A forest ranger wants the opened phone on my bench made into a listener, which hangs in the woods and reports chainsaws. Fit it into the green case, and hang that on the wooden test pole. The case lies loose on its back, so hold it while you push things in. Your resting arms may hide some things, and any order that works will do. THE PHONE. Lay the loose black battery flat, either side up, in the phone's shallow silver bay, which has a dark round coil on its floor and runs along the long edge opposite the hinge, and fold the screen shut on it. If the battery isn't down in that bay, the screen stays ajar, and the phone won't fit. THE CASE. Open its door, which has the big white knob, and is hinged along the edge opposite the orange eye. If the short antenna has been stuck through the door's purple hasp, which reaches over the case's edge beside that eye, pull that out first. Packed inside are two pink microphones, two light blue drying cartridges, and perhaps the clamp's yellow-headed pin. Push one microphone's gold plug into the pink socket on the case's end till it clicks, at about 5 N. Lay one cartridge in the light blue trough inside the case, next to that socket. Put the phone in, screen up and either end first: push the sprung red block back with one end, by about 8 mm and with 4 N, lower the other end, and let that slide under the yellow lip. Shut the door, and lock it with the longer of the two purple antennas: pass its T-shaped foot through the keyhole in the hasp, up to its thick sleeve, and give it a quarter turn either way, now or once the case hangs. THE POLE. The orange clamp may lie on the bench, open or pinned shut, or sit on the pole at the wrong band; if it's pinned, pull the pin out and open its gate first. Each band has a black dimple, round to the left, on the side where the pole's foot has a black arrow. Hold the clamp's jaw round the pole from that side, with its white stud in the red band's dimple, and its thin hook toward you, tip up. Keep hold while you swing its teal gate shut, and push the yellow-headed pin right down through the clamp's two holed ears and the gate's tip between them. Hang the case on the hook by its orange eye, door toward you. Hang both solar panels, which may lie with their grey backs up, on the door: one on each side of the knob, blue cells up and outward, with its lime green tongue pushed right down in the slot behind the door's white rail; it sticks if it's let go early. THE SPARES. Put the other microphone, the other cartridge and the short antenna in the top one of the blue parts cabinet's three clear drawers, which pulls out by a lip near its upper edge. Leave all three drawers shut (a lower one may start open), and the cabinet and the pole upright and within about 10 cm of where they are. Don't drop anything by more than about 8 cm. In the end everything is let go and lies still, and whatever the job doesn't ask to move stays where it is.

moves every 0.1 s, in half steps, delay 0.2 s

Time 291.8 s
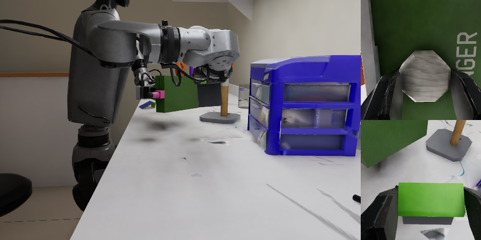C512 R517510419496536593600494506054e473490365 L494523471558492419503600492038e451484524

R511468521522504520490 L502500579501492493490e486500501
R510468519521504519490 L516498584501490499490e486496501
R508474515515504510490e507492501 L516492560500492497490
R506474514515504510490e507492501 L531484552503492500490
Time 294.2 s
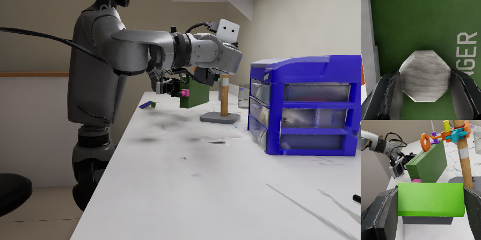C512 R520497430496500600595530504054e478493368 L510523504570503428496600500038e453486524

R501492499 L503490505
R501496499 L502494504
hold
hold
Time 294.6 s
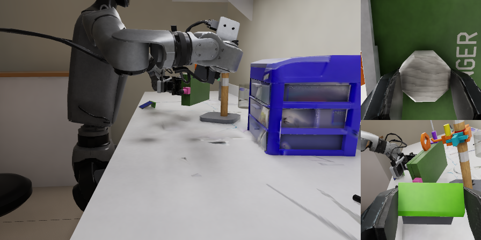C512 R520496431496499600595529504054e478492368 L510521506571501430499600500038e454485524

hold
L511498497497502497490
L525498493497506495490
L532500488498506496490
L529504488
L526510489
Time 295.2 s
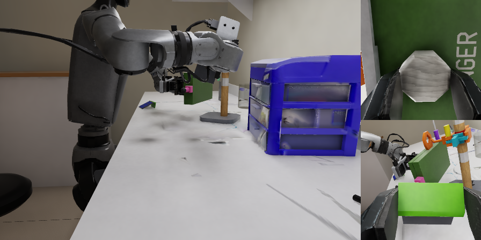C512 R520496430496499600596529504054e478492368 L513521504570498428502600498038e455487523

L525512487
L519508493
L515508495
L515508495
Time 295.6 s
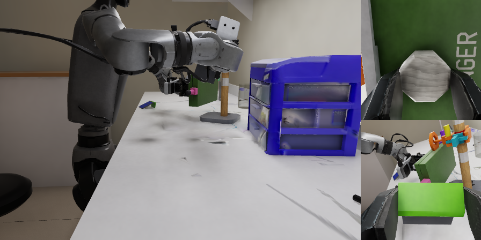C512 R520496430496499600596529504054e478492368 L518522502569498427501600499038e459489522

L514508494
L511508497
L507512498
L504514498
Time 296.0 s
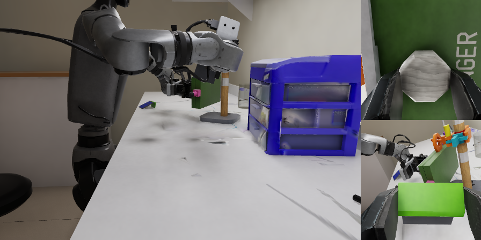C512 R520496430496499600596529504054e478492368 L520524501569499427501600499038e461491521

L501516499
L499514499
L496512499
L496510499
